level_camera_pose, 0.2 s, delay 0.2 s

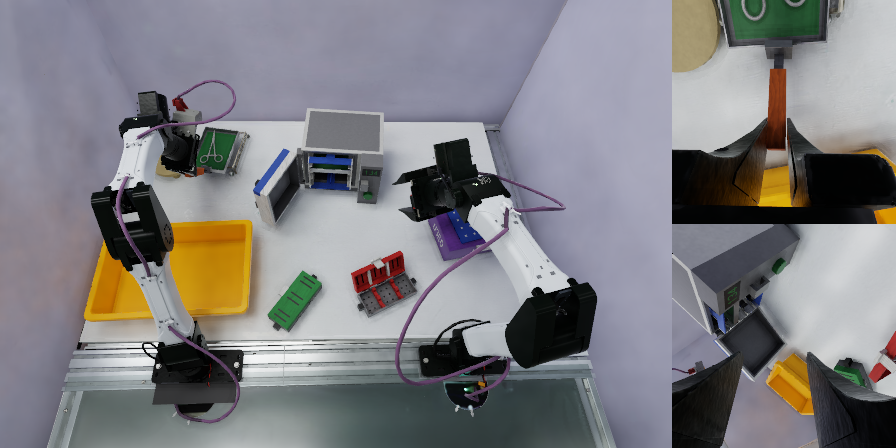R 165 754 506, -24 80 55, 25 60 -76, 58. L -375 840 640, 11 89 45, 98 -1 -21, 16. Camera 956, 1 87 49, 100 -1 0
R541688377476580555525560424058 L406710410511589545598499479016

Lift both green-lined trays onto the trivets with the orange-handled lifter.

R541688377476579556525561424058 L406711409509590543598500480000
